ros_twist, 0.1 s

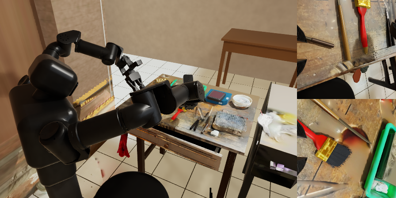R 679 -109 89, 42 55 -72, 81 -59 2, 27. L 548 128 95, 15 -65 -74, -97 -23 0, 24. Camera -58 -822 765, 48 70 -53, 82 -57 0

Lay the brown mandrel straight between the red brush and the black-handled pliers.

right_twist: {linear: {x: -0.202, y: 0.293, z: -0.027}, angular: {x: -0.08, y: 0.08, z: 1.40}}
right_gripper: {position: 0.026}
left_twist: {linear: {x: 0.000, y: 0.000, z: 0.000}, angular: {x: 0.00, y: 0.00, z: 0.00}}
left_gripper: {position: 0.024}
